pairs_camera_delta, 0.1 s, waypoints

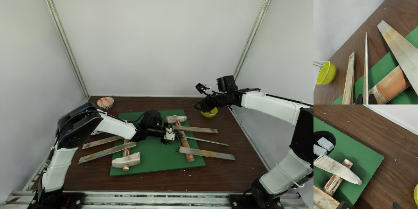R 234 1 748, -50 15 85, 75 -41 51, 46. L 119 159 688, 94 23 25, -21 97 -12, 5. Camera 665, 1 -77 -63

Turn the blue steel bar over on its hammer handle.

R: position x=+0 y=+0 z=+0 rotation rx=+0.1 ry=-0.4 rz=+0.0 grip=-1 | L: position x=-2 y=-27 z=-13 rotation rx=+31.0 ry=+7.0 rz=+4.7 grip=-5
